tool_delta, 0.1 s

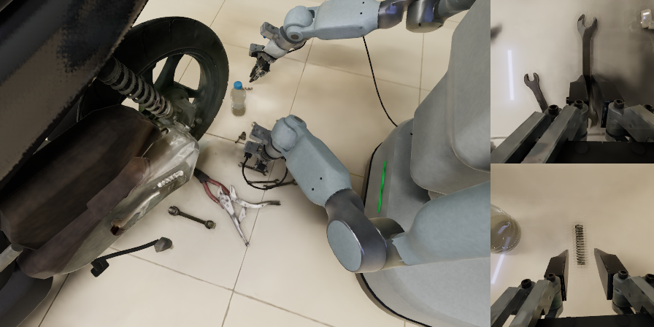R 25 885 844, -50 87 2, 5 0 100, 28. L 35 945 466, -29 95 11, 35 0 93, 8. Camera 956, 0 89 46, 100 0 0

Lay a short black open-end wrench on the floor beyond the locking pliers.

R500500500500500500501 L502498487500500500492
